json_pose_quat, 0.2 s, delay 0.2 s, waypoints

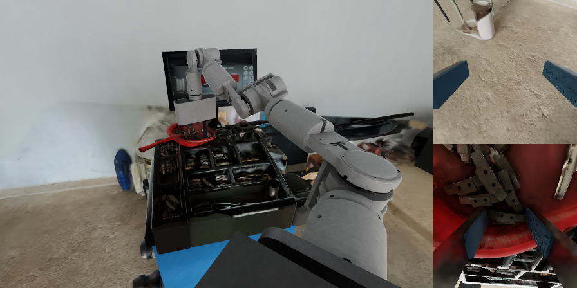R 539 -622 74, 1 -6 -100, -48 -88 5, 46. L 532 400 -304, 77 -2 -64, -3 -100 -1, 94. Base. Head -54 29. Camera 29 -41 468, 52 -71 -47, -81 -58 0
{"right": {"position": [0.539, -0.622, 0.074], "rotation": [0.028, 0.968, -0.248, 0.013], "gripper": 0.046}, "left": {"position": [0.532, 0.400, -0.304], "rotation": [0.002, 0.906, -0.014, 0.424], "gripper": 0.094}, "base": [0.000, 0.000, 0.000], "head": [-0.949, 0.499]}

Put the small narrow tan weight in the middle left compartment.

{"right": {"position": [0.538, -0.622, 0.103], "rotation": [0.027, 0.970, -0.243, 0.014], "gripper": 0.030}, "left": {"position": [0.532, 0.401, -0.305]}, "base": [0.000, 0.000, -0.001], "head": [-0.942, 0.499]}
